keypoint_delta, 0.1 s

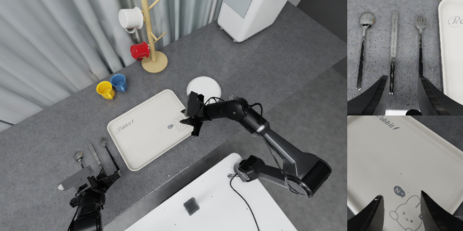R 40 610 226, -70 71 13, 19 0 98, 37. L -277 626 1, -33 79 51, 83 0 55, 33. Camera 760, 0 93 36, 100 0 0

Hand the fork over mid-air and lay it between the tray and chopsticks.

done
